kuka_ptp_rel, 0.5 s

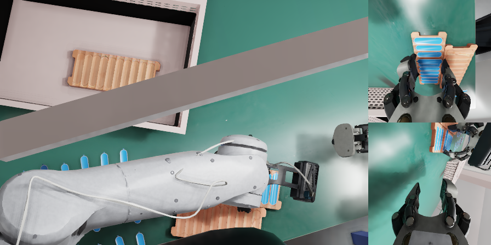R joints -75 -13 40 -80 -142 28 -53, 272 -334 76, 13 80 -59, 10 58 81, 52. L joints 18 -103 22 -69 30 -19 -53, 234 -155 34, -7 -17 -98, -93 37 0, 56. Camera 205 -17 1186, 15 -4 -99, -23 -97 0

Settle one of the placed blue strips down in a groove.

R: GRIP(52.4)
L: PTP_REL {A1 1.12, A2 0.51, A3 -1.01, A4 0.02, A5 1.30, A6 -0.45, A7 -0.65}
L: GRIP(49.9)
